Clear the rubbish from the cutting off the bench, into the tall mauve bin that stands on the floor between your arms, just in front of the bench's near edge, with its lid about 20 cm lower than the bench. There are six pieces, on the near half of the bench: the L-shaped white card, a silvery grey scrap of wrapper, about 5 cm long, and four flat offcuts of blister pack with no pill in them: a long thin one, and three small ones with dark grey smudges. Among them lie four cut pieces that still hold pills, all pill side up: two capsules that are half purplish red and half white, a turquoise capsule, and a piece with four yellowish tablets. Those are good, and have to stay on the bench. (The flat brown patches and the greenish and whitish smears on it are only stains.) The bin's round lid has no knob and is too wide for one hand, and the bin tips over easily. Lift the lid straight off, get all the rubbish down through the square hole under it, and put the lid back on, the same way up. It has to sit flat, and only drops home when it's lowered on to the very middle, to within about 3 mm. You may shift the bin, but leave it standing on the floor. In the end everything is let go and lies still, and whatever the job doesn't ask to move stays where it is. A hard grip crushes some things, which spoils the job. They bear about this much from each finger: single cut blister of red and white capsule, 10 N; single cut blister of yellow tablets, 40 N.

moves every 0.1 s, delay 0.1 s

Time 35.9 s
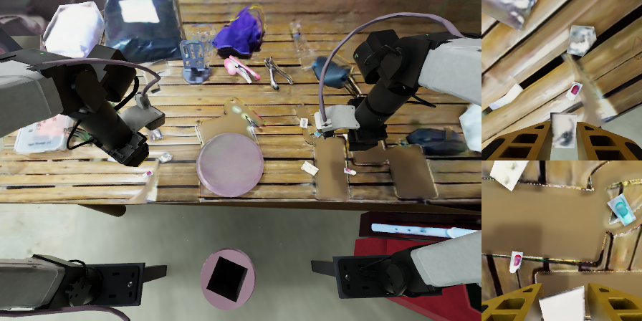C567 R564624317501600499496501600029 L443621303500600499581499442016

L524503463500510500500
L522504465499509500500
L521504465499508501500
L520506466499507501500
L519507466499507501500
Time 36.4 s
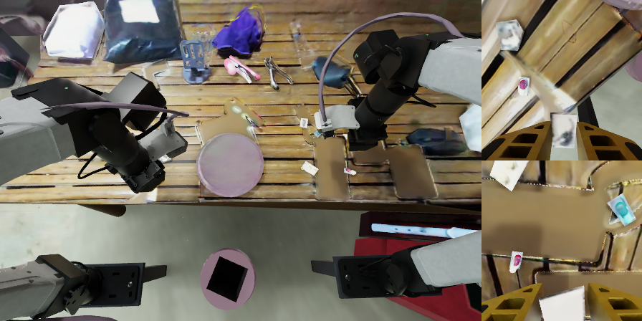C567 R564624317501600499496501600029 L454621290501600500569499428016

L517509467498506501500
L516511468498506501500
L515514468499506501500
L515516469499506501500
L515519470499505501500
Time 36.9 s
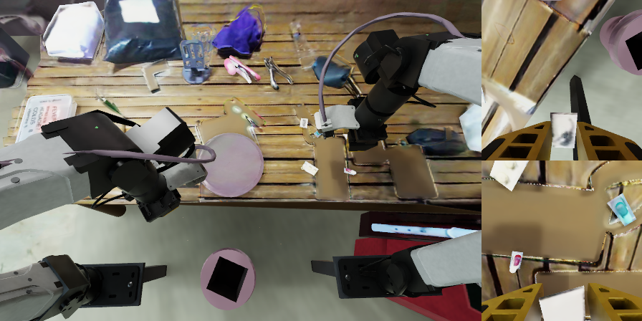C567 R564624317501600499496501600029 L462623279500600499558499418016

L514521471499504501500
L514526470499504501500
L512531469498504502500
L511537469497504503500
L508541469497504505500
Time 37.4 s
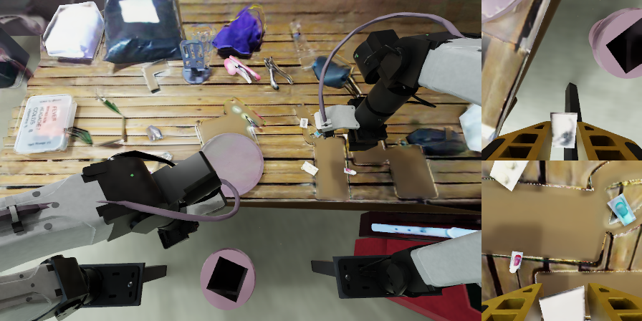C567 R564624317501600499496501600029 L471630269503600501548500412016

L502533476497502505500
L501532476497502505500
L504535475498503503500
L502532477498503504500
L498534475498503506500
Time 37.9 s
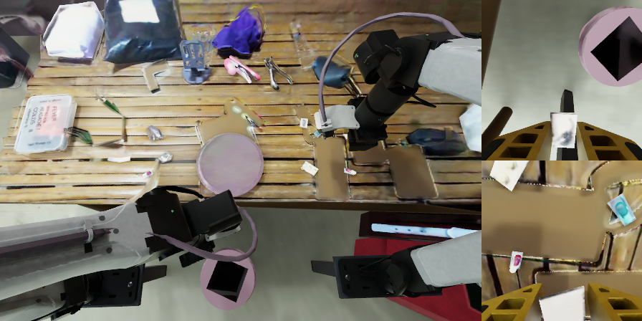C567 R564624317501600499496501600029 L478641262503600501540499408016

L503536475498503504500
L499529479498502504500
L495530478498502505500
L499532477499503504500
L501537474499505505500
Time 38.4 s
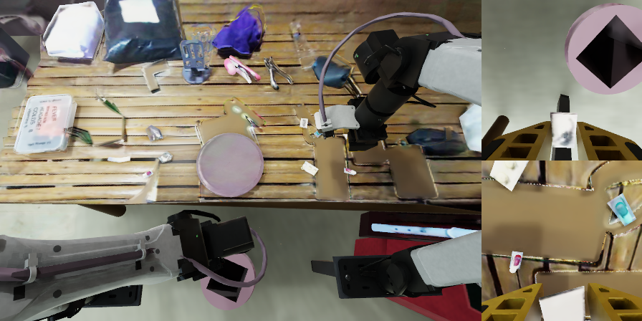C567 R564624317501600499496501600029 L484651255504600500533499406016

L498538474498504506500
L501536475499504505500
L504534476499504503500
L507533477499504502500
L508532478499504502500
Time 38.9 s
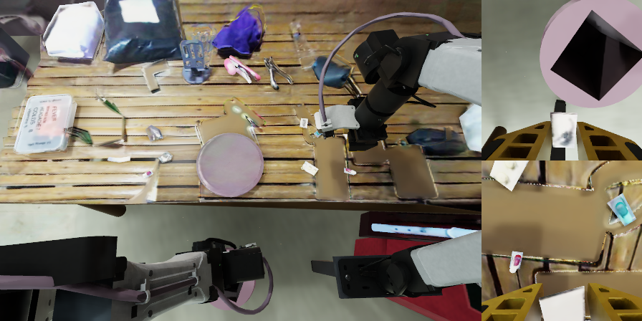C567 R564624317501600499496501600029 L487664246501600500523499403016

L506533479500505503500
L505534481500505503500
L502534484500503502500
L499532487
L495526490500500503500
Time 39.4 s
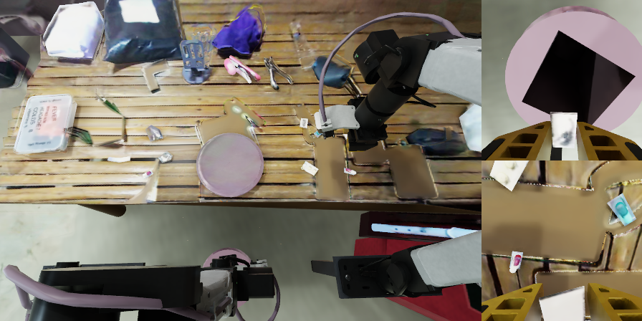C567 R564624317501600499496501600029 L493676240501600499515499401016

L494523492500500503500
L495521494
L494520495
L491518495
L491516495
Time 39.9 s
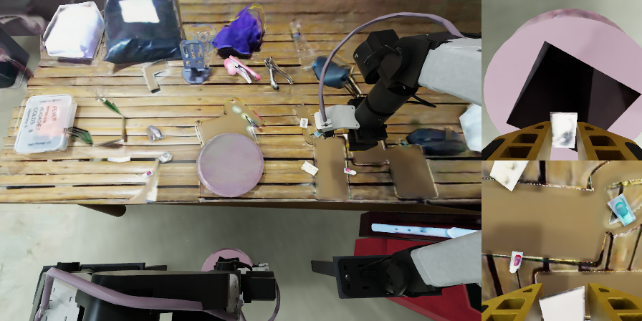C567 R564624317501600499496501600029 L494683238501600499514499401016

L491515495
L492515496
L491515496
L490513496
L490510496
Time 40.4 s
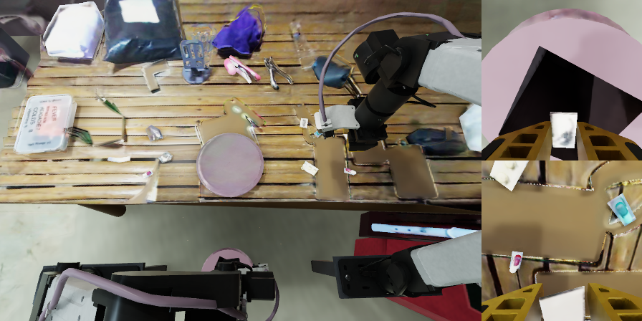C567 R564624317501600499496501600029 L495687238501600499514499401016

L491508496
L491507496
L491507496
L490507496
L491506497
L492504499
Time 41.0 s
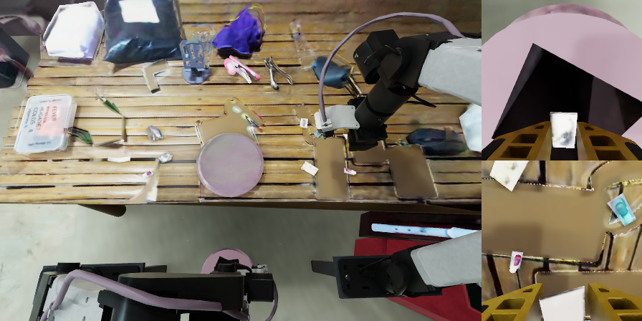C567 R564624317501600499496501600029 L494688237500600499514499401016

L494502500
L495501500
L496501500
L497501500
hold
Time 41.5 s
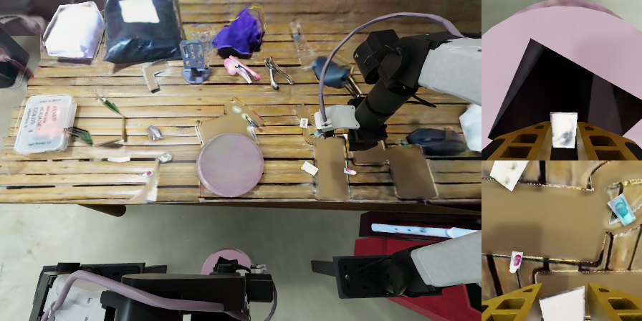C567 R564624317501600499496501600029 L493689237499600499515500401016

hold
hold
hold
L500500500500500500520
L500500500500500500520
L500500500500500500511
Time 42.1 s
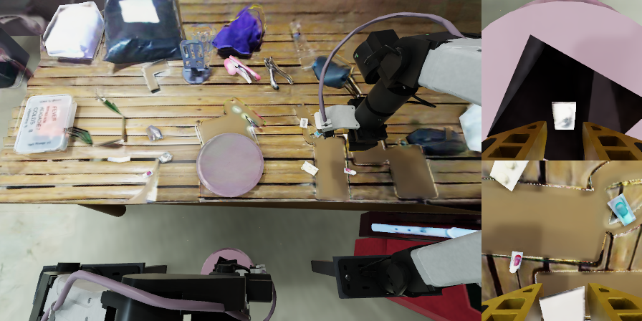C567 R564624317501600499496501600029 L493689237499600499515500401030

hold
hold
hold
L500499500
L500498500
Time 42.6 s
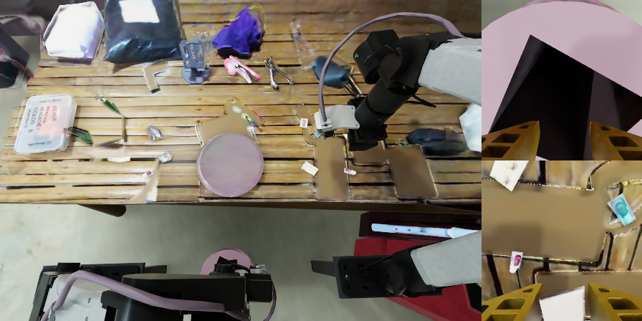C567 R564624317501600499496501600029 L493689237499600499515500401035

L500492500
L501486500
L503476501
L507465502
L512458505500498495500
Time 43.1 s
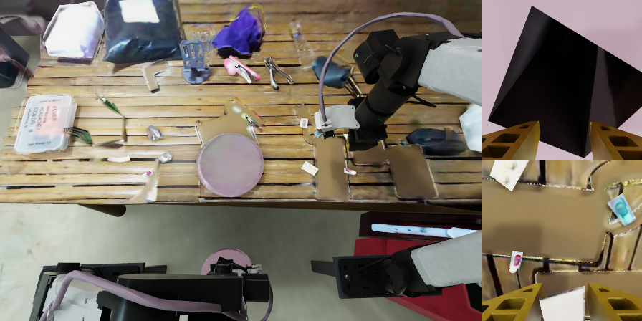C567 R564624317501600499496501600029 L489687237495600500515500401035

L511457508500496495500
L506458513500492495500
L502460519500488496500
L500460523500486496500
L499461524500485496500
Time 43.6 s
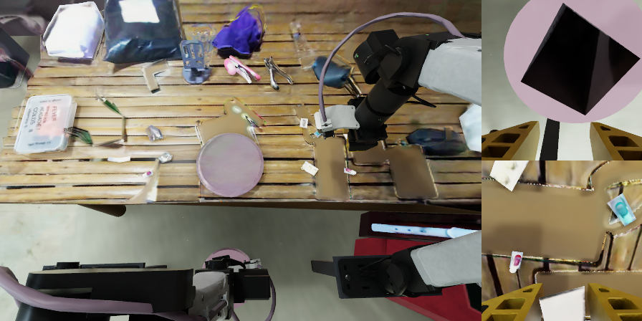C567 R564624317501600499496501600029 L488673240496600499521500402035

R493498492499500502500 L498461525500484496505
R485495484497500504500 L497461526500484496505
R475492475495500507500 L497463525500485496500
R470490470494501509500 L497466522500486496500
R469491467493502510500 L498469520500488496500
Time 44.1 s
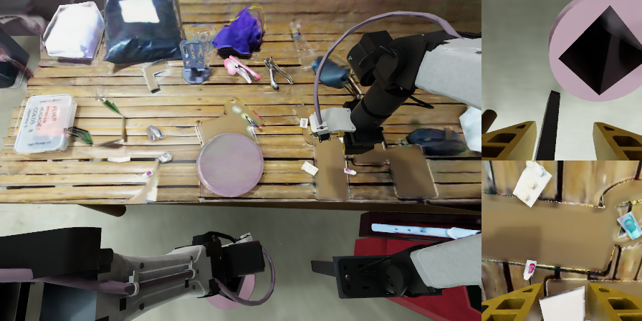C567 R559622313497600496495504600029 L484659249496600499540500408040

R469493464492503510500 L496470520501488497500
R469494462491503510500 L496469521501488496500
R468494461490503510500 L497467522501487496500
R478497470492503507500 L501474518501490495500
R478498470492503507500 L503472519501490495505
